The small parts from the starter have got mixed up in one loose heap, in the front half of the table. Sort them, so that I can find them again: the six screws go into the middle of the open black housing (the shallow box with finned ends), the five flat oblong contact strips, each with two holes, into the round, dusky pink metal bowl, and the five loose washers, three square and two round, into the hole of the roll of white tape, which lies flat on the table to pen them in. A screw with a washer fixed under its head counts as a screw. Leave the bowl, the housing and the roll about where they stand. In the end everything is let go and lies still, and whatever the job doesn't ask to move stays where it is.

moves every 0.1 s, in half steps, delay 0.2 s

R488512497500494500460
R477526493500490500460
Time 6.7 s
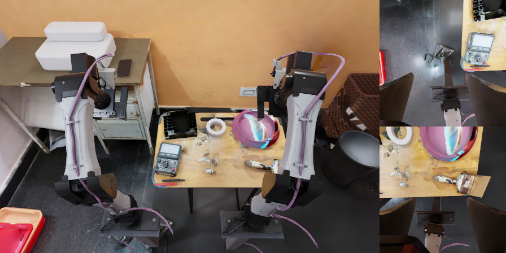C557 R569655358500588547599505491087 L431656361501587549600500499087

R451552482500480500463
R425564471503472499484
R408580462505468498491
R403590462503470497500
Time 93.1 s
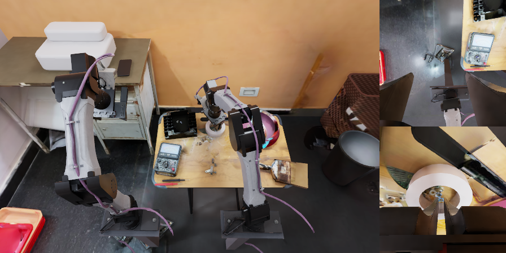C557 R530726398494599515586497551009 L431656361501587549600500499087

R499496502500500500511
R498480504504500502508
R498462506508500501500
R498438504514500504500
R498422504517500505500
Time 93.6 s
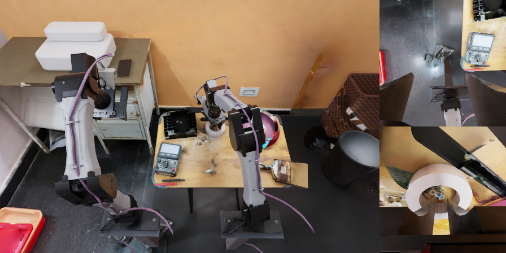C557 R530725398494599516586497551019 L431656361501587549600500499087

R495440450510492502500
R492470399499484497500
R487500358488472493500
R474514344487460490500
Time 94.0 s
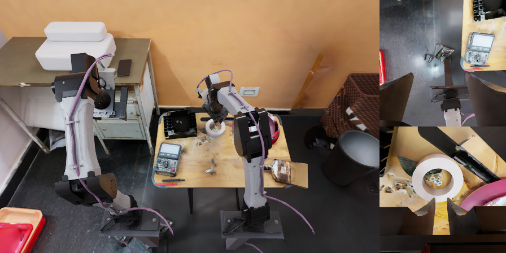C557 R530714395492597525586494551019 L431656361501587549600500499087

R472522339485452489500
R476524339485450489500
R481526353485448489500
R483526363485448489500
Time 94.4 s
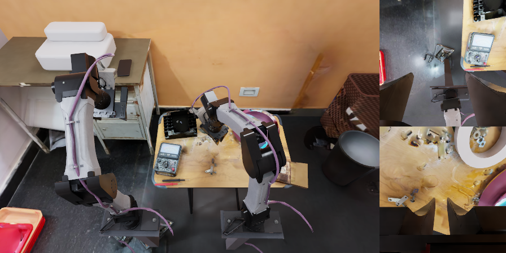C557 R527714369493598516575495566019 L431656361501587549600500499087

R484534392485450489500
R487542410483450489500
R491548442485462489500
R492548466490472494500
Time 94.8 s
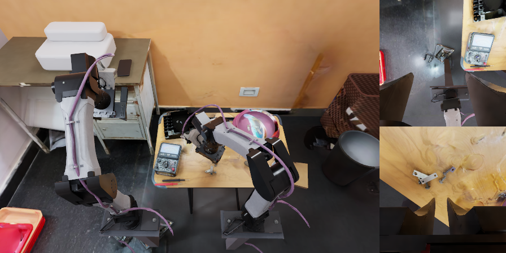C557 R524717348494600508556497583019 L431656361501587549600500499087

R493534486493482497500
R499526487492488494500
R499522487492490494500
R499522487492492494500
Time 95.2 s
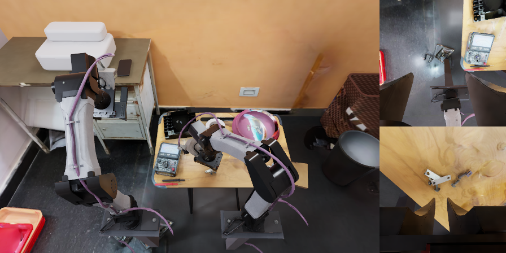C557 R523721345495600506546497589019 L431656361501587549600500499087

R499522487491492496500
R499522487491492496500
R499518487493494497500
R499510491494496498500
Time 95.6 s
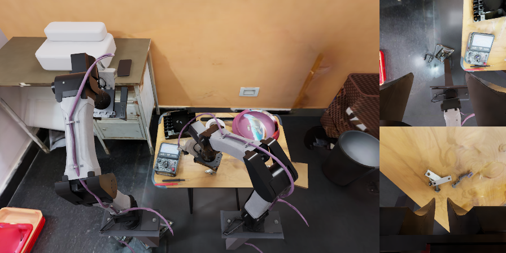C557 R523722344496600504545498589019 L431656361501587549600500499087

R497504497
hold
hold
hold
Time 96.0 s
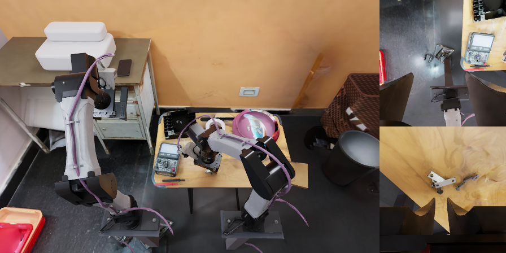C557 R523724343498600502543499590019 L431656361501587549600500499087

hold
R494512498498500499500
R488526497494500498500
R490528498494500498500
R494520498494502498500
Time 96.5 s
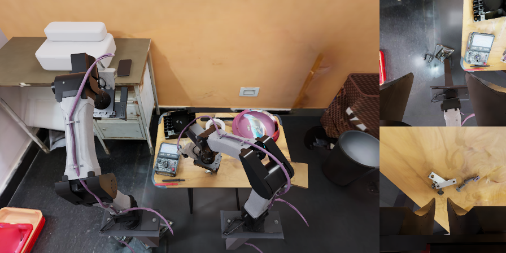C557 R523725343498600501542500591019 L431656361501587549600500499087

R497508501
R497502501
R497500503
R497500503
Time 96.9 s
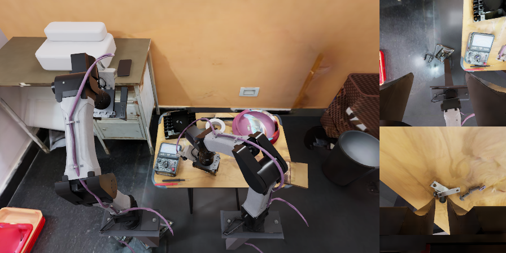C557 R522728342500600498541502591019 L431656361501587549600500499087

R497500503
R497500503
hold
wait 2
R499500502500502500481
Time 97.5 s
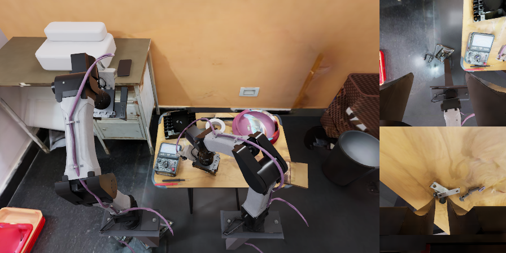C557 R522728342500600498542502591019 L431656361501587549600500499087

R499500502500502500481
R499500502500500500491
R499500502500500500491
R499500502500500500491
